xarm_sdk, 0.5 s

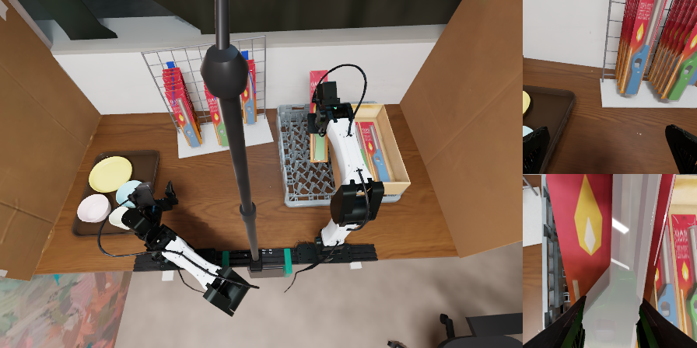R 404 -249 279, 56 -10 -82, -7 -99 8, 36. L 223 337 200, 99 6 -13, 7 -99 12, 91. Camera -186 -19 976, 49 -1 -87, -4 -100 -1
right.set_servo_cartesian([403.8, -248.9, 279.5, 174.4, -34.4, -0.7])
right.set_gripper_position(336)
left.set_servo_cartesian([222.6, 337.1, 199.9, 137.8, -79.7, 46.0])
left.set_gripper_position(850)

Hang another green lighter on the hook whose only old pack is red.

right.set_servo_cartesian([409.6, -190.6, 272.9, 172.2, -49.3, -2.4])
right.set_gripper_position(0)
left.set_servo_cartesian([222.6, 337.1, 199.9, 138.0, -79.6, 45.6])
